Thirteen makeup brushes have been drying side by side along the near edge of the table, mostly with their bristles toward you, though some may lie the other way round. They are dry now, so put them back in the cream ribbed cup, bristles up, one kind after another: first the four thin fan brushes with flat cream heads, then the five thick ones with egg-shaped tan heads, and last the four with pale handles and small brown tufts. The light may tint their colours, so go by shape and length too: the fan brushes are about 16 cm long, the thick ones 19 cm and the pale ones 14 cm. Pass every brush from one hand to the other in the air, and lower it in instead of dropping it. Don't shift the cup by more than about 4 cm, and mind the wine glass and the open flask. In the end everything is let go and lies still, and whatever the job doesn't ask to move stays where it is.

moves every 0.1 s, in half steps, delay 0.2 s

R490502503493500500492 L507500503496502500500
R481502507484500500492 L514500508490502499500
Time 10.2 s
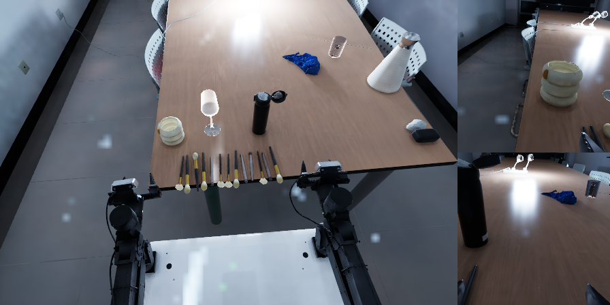C555 R578676365496506600600497504087 L421675351486504599599495514087

R471500513474502499481 L523494511484502500491
R464500517467504499485 L527490514479502501490
R459506521462504500479 L530492515477502500488
R459510521461506501485 L531494516475502501493
R458514519460506499480 L529496517474502499490
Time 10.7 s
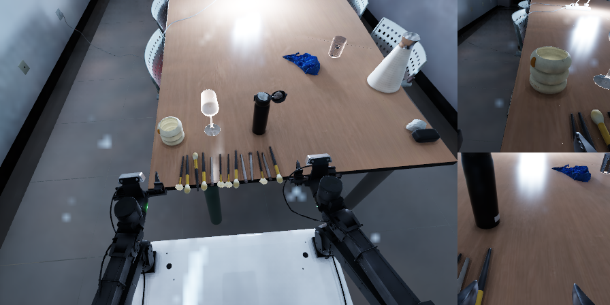C555 R569677369494529596600496508061 L428675354491519598600498509076

R456518520460506499487 L529496517476502498493
R453522519460506499483 L530496515476502498490
R452526517460504499489 L532496514476504498494
R450530519460504499486 L532496514474504499491
R448534518458504500491 L533498515474504499493
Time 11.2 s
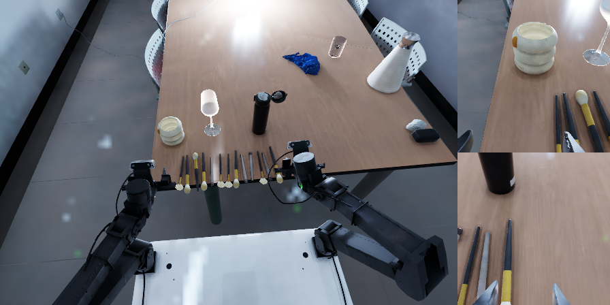C555 R558681373495557582600496508035 L436674358495537593600500505062

R443540518458502500489 L531498516474502499490
R447540516461502501493 L530498515477502500493
R465528507475502501500 L517496508486500499500
R473524505479502501500 L512498504488500500493
R472524508480502498500 L513496506487502501494
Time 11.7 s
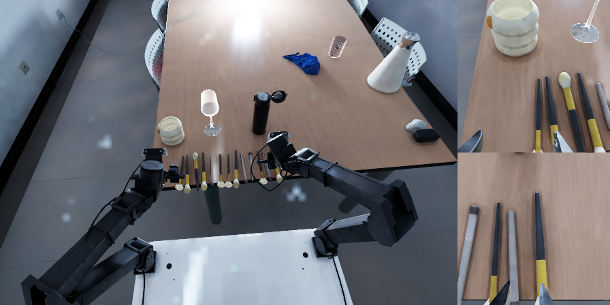C555 R544690378497581559600498508019 L445674362499556583600501500049

R470524509480500498500 L516496507487502498500
R477520505483500499500 L515498505490502499500
R487512501488500500500 L510498501493502500500
R488510500491502501500 L508496502495500499495
R491510501493502500500 L507496503495500499495
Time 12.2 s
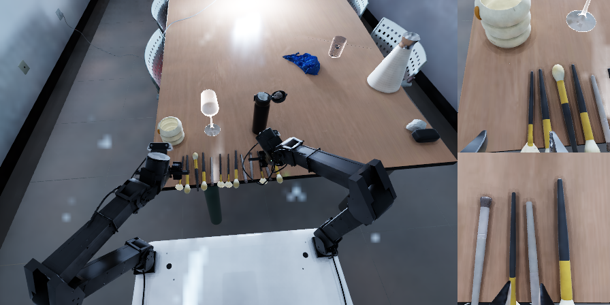C555 R538695380497588548600499508019 L448674363500563578600502499044

R489510502493500500500 L507496503495500499500
R489510502492500498500 L505496501495502499500
R489510502492500498500 L507496500
R491510501492502498500 L507498500495502499500
R495506499 L504498502
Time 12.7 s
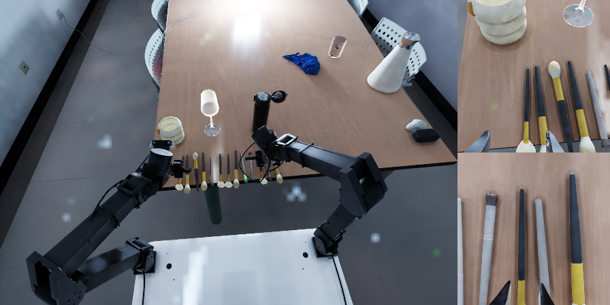C555 R535698381497590543600499508019 L449674364501566575600501498039

hold
L500496500
L499496498
L499496498
hold
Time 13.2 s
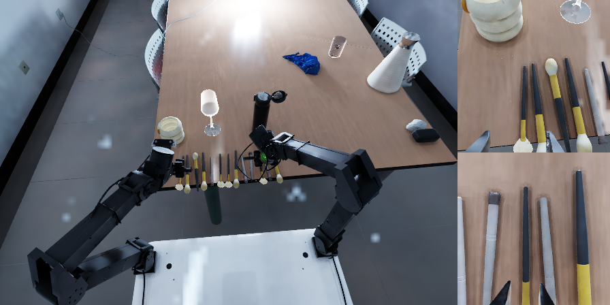C555 R535699381498591541600499507019 L450674364502568574600501497039

hold
hold
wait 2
R501514502500498500500
R499528503
R497544507500496500500
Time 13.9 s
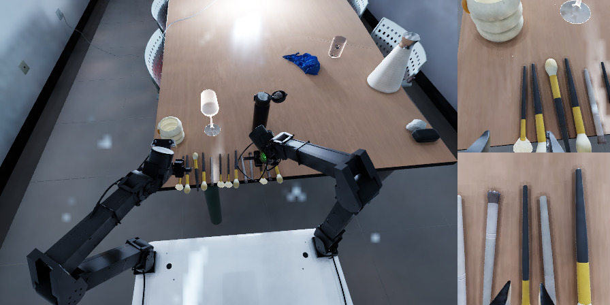C555 R535699381498591541600499507019 L450673364502568574600501497039

R496548509501494502500
R495540510501494502500
R496532512
R497524514
R497522511
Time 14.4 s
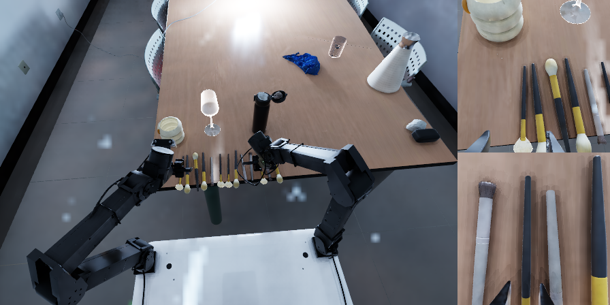C555 R534709382497591540600499510019 L450673364502568574600501497039

R499518510
R498516508
R500514507
R500514507
R500516507
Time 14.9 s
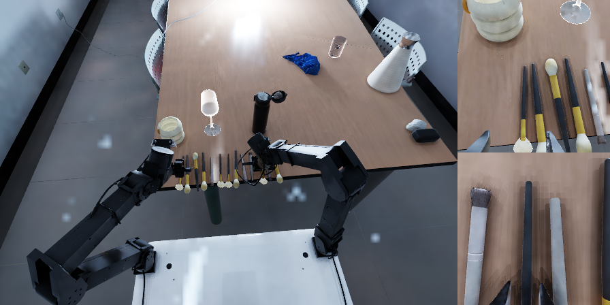C555 R533713384497591540600499510019 L450673364502568574600501497039

R499510505
R498506501
R502506499
R502506499
R501506497
